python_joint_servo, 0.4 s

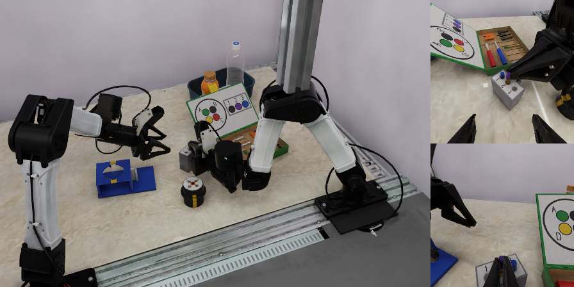R joints 68 124 43 77 53 4, 289 -38 89, 96 27 -5, 27 -96 -1, 6. L joints -32 113 68 -3 53 41, 315 38 100, -9 -89 -45, -100 9 1, 60. Camera -643 245 909, 72 -27 -64, -36 -93 -1
right.servo_j([1.193, 2.160, 0.753, 1.336, 0.917, 0.070])
right.gripper.move(0.006)
left.servo_j([-0.561, 1.974, 1.190, -0.045, 0.920, 0.711])
left.gripper.move(0.060)

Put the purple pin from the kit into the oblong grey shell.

right.servo_j([1.192, 2.165, 0.744, 1.335, 0.913, 0.070])
right.gripper.move(0.000)
